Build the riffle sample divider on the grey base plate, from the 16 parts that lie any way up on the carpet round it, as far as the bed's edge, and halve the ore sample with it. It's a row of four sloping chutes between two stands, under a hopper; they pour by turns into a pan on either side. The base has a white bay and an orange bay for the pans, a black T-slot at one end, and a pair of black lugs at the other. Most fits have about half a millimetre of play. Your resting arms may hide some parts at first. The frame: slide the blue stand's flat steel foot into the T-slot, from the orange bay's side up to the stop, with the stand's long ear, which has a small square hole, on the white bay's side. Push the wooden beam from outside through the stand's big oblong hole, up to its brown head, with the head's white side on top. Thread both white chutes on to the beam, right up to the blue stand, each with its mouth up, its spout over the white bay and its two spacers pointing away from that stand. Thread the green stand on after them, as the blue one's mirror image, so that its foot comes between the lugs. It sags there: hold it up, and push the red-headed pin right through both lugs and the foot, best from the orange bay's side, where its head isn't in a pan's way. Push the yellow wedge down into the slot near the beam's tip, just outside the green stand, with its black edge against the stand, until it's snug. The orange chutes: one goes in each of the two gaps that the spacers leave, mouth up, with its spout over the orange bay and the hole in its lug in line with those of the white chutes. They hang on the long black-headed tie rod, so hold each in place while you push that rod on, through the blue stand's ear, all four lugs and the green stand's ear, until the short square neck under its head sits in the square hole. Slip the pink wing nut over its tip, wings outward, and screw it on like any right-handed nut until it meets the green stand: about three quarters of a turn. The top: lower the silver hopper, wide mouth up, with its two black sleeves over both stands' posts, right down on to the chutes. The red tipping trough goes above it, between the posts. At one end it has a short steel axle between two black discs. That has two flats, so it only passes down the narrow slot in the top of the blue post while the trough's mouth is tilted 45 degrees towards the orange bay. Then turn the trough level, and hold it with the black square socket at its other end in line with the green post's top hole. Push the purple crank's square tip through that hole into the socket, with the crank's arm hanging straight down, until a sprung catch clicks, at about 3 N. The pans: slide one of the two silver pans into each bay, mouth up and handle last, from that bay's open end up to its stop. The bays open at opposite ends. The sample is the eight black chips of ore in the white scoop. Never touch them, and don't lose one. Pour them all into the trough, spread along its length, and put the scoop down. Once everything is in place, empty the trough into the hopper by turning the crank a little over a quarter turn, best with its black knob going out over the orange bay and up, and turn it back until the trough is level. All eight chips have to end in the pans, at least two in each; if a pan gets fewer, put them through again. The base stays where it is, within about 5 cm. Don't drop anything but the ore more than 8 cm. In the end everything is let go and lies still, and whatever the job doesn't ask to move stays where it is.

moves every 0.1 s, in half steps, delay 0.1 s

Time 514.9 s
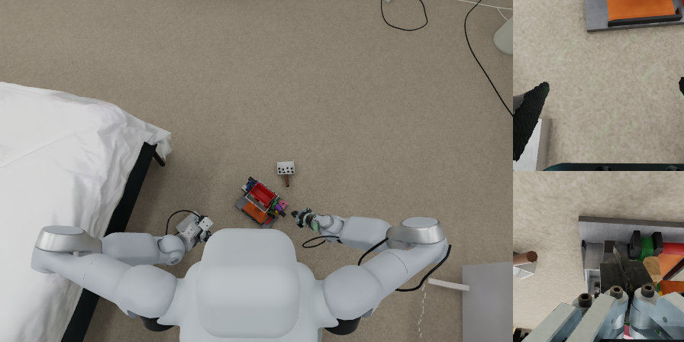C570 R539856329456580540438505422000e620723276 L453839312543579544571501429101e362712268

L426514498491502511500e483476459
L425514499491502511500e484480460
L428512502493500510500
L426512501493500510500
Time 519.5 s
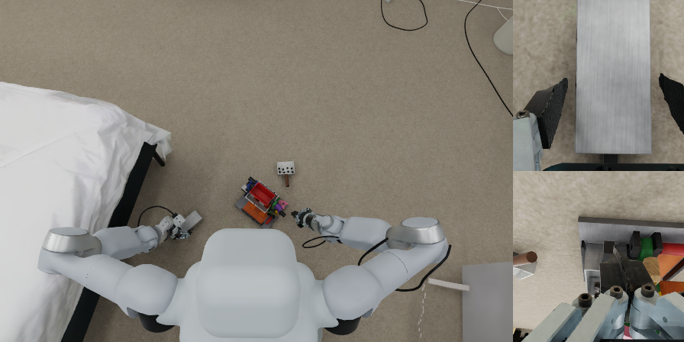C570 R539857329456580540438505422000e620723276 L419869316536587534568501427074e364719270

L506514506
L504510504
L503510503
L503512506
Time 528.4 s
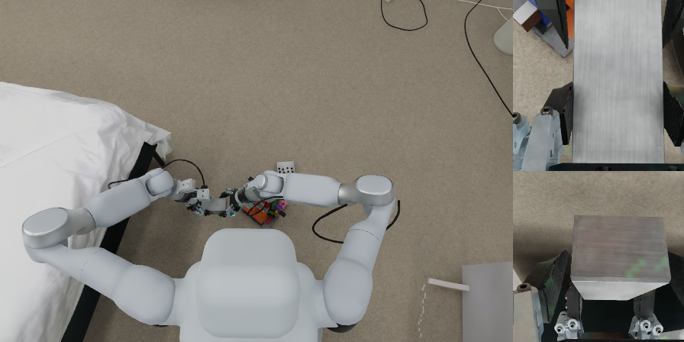C570 R458815324430571492502490401074e590724309 L454816324552585492502489401056e363702276

hold
hold
hold
R500500500499500499469
R500500500499500499469
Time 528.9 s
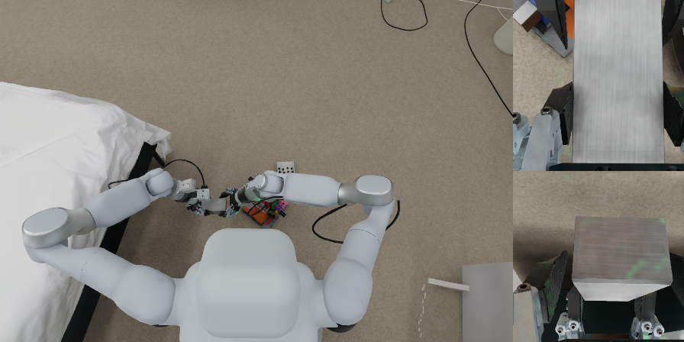C570 R458815325431572491502490401065e590724309 L454816324552585492502489401056e363702276

R500500500500500500478
R500500500500500500488
R500498500500500500488
R500498500500500500488
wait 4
L500500500500500500518
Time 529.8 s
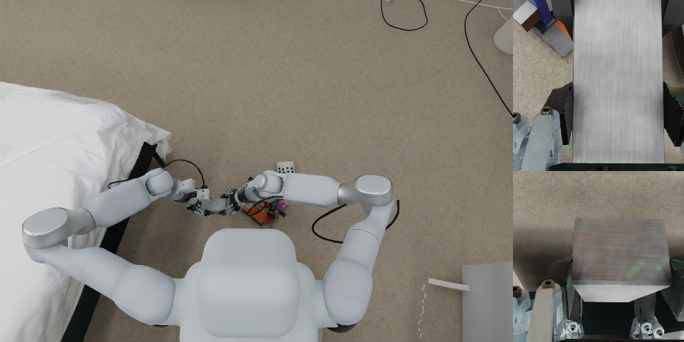C570 R458815324431572491502490401056e589724309 L454816324552585492502489401056e363702276

L500500500500500500518
L500500500500500500515
L500500500500500500505
hold
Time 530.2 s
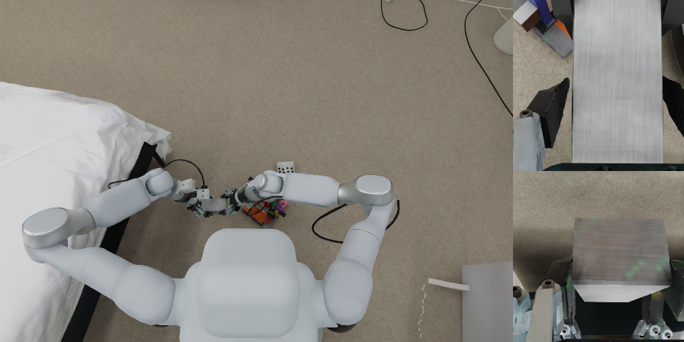C570 R458816325431572491502490401056e589724309 L454816324552585492502489401073e363702276

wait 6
L489480503
L474460505
L463438510
L460426510
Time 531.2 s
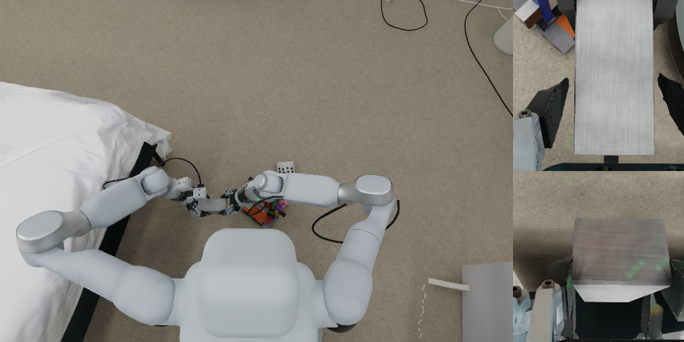C570 R458815324431572491502490401056e589724309 L449810324552585491502488401073e361700272

L476452509
L494484506
L503500497
hold
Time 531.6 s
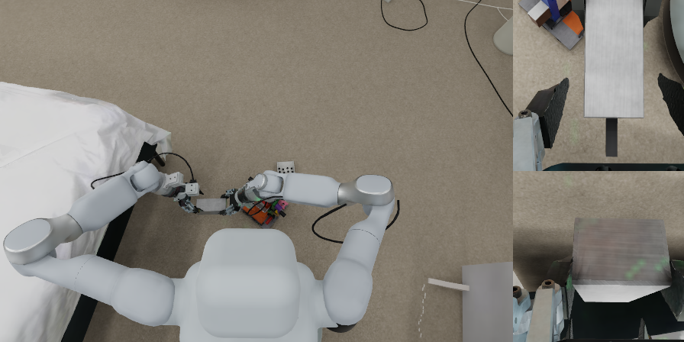C570 R458815324431572491502490401056e590724308 L446804326552585492502489401073e360697268

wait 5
R516492476497498500490 L506496500494496494528
R532484453 L511494500490490487528
R543482440494496500490 L508494506488486484520
R527490458 L503498506492490491506
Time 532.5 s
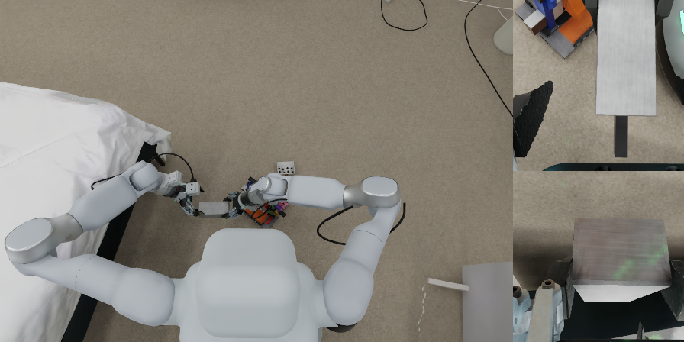C570 R463813317431571489503487401056e594722306 L449803325559580489507482402100e360698269

R512492455490494504490 L501498507493492493500
R506490436483492505490 L510494504489488488500
R508492424479490504490 L508494506488486487500
R504496446486492502490 L503498506492492491500
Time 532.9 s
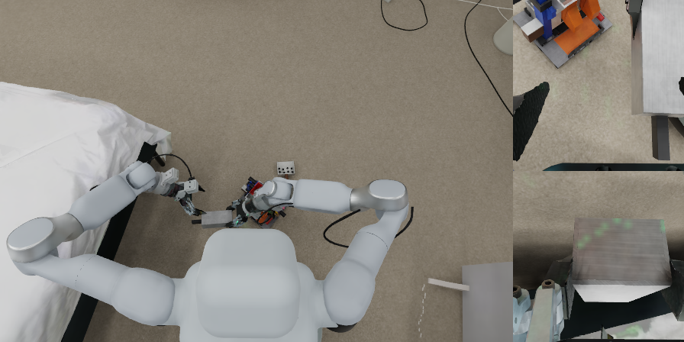C570 R465810306430568478509478403056e598721304 L451802325566574488512474404100e360699269

R506492451484494504490 L504496507493492490500
R509486437479492507490 L510494507489488486500
R509484425476490506490 L508496506486486485500
R509478428476492506490 L508496506486484485500
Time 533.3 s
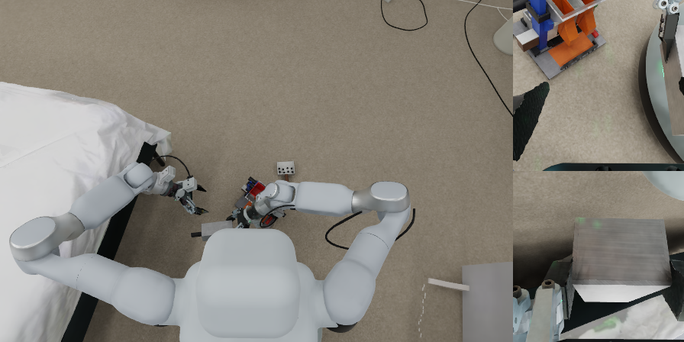C570 R466807295429561465516465407056e600722302 L453800325574567488516465408100e360700269

R509470431474494508490e518516478 L511494506486484485500
R511472439477496508490e518518478 L510494504488486487500
R508462448474500511490 L511494506488486484500
R508450451469500513490 L511492506485484481500
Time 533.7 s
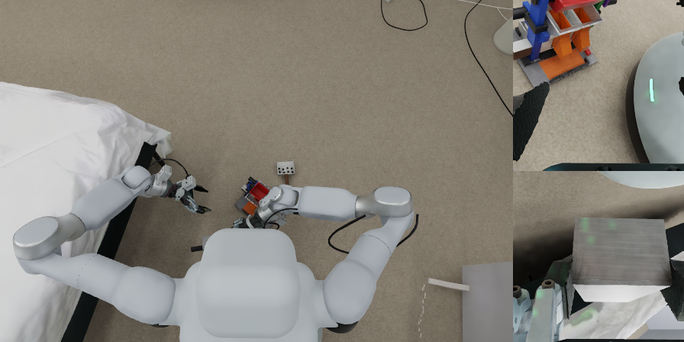C570 R468800282426549453521451415056e603724299 L456798326582556490521454414100e360702270

R508466465479500509490 L506498506488488487500
R508462479479506509490 L508496506486486485500
R509440480470510515490 L515490507482482481500
R512432489468514516490 L513494505481480480500
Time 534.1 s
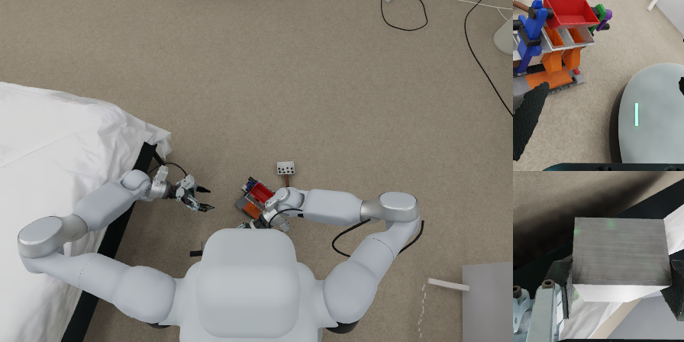C570 R469789277421532448523438425056e607725294 L459797326589544493523441422100e361705270

R513434502470518515490 L514492506479480478500e502526493
R514438517473520515490 L515494505479480478500
R516440529473522515490 L517492506479480478500
R509466519484514509490e519506468 L507498502489488488500
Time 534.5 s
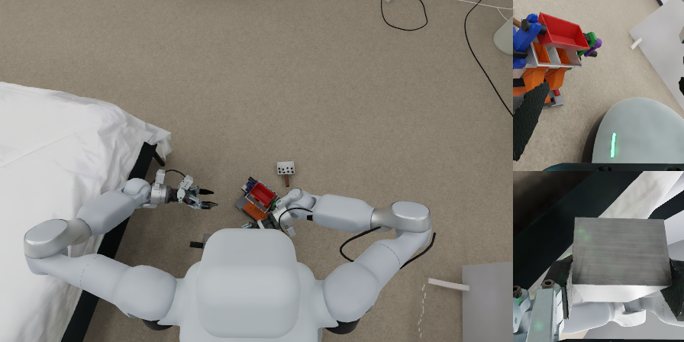C570 R472775281411512456521425437056e614724286 L463794327596528501522426436100e361709270

R511472523487514507490e519506468 L506498503489488488500
R515456536480520511490 L513492507485484481500
R515468527486514508490 L508498500489490488500
R518472527487514507490 L507498502489488488500
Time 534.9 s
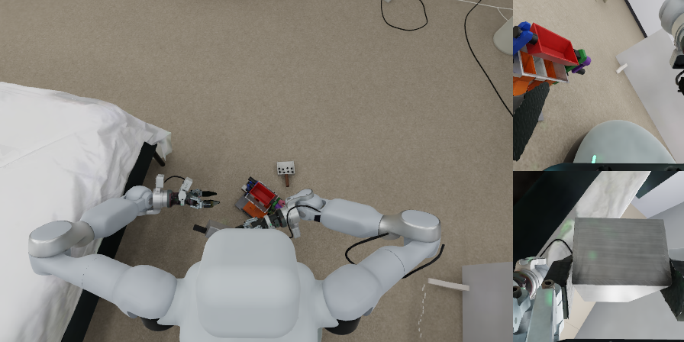C570 R475769287406503466518421442056e618724279 L465793327598519507520420444100e362712269

R523462542481520509490 L510492507485484484500
R520472536486518508490 L510498499488488487500
R522476535487518507490 L511496500488488487500
R529470545486520508490 L514492503485486484500
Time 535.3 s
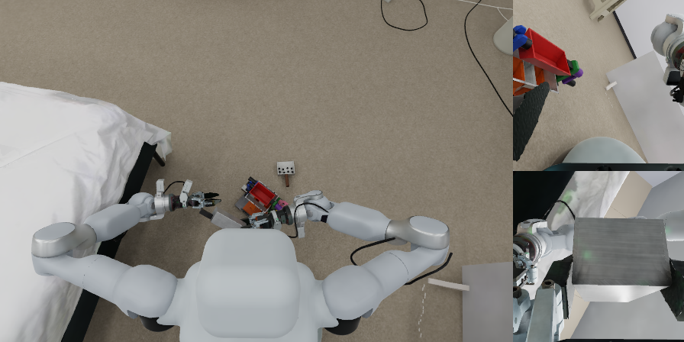C570 R479762296402494479516416449056e622722274 L467791329598510516516413454100e362714269

R529476545487518507490 L514494500488488484500
R528488547487520507490 L507498499495494491500
R531496556484524509490
R527504546487518507490 L498498504
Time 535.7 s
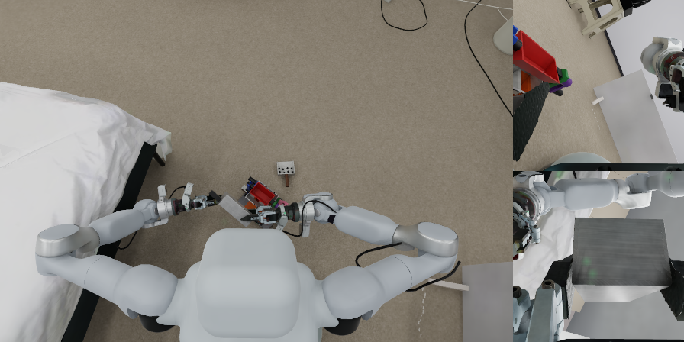C570 R485758307401487496514412455056e624721270 L469791328598504520512409460100e363716269

R516536529491510503490 L498498504
R511560523494508503490e487538498
R508578520493508501490e483546500
R507550513496504498490
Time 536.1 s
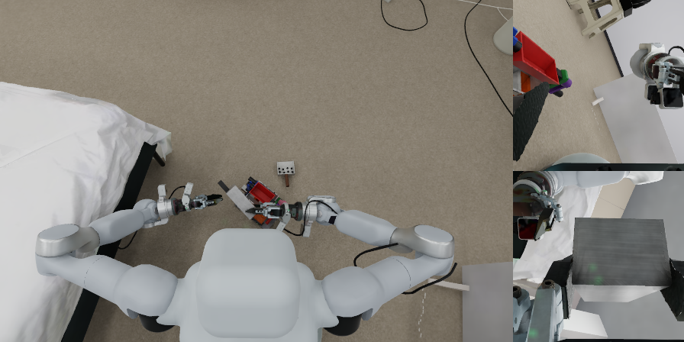C570 R487767312401485503513410458056e623725269 L469791329598504520512409460100e363716269

R503550506
R498562504
R497576503
R500556500
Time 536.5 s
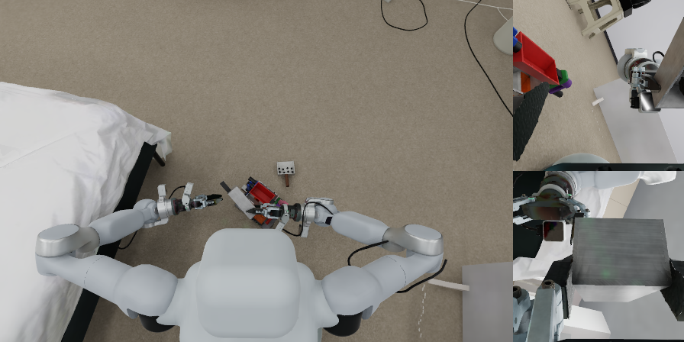C570 R487778314401485504512410458056e619731271 L469791329598504520512409460100e363716269

R500548500
R500544500
R500542497
R500536497e487526495
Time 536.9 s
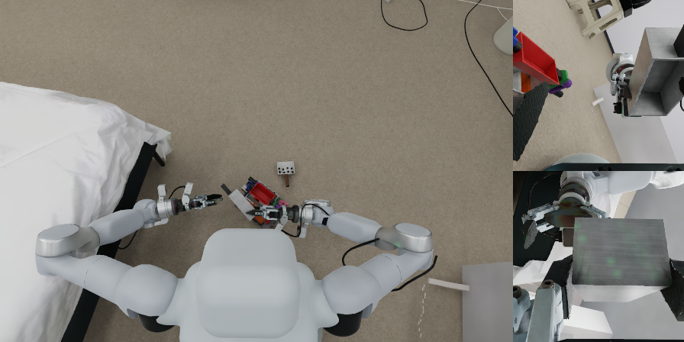C570 R487785314401485504512410458056e616736273 L469791329598504520512409460100e363716269

R500530497e489524494
R500522500
R500518500
R499518499
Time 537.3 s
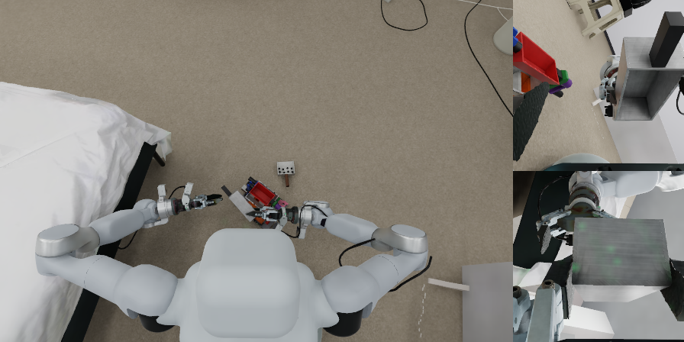C570 R487790314401486504512410459056e614739272 L469791329598504520512409460100e363716269

R500518497
R500518497
R500514497
R500508497
